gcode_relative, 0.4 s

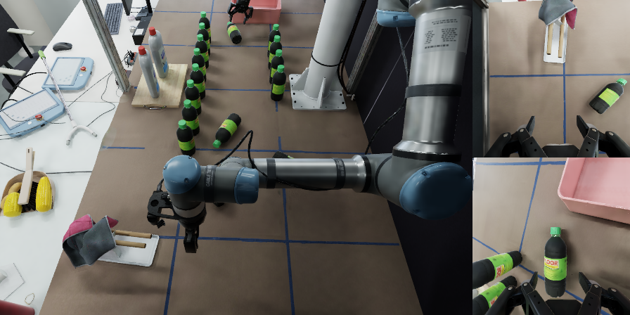R 415 -506 91, 28 12 -95, -91 -27 -31, 88. L 505 852 214, 2 2 -100, -2 -100 -2, 88. Camera 381 1143 993, 2 -58 -81, -100 -2 0

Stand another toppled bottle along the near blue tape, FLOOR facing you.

T1 G91 G1 X-0.6 Y0.1 Z0.0 A0.0 B0.0 C0.0 S87.8
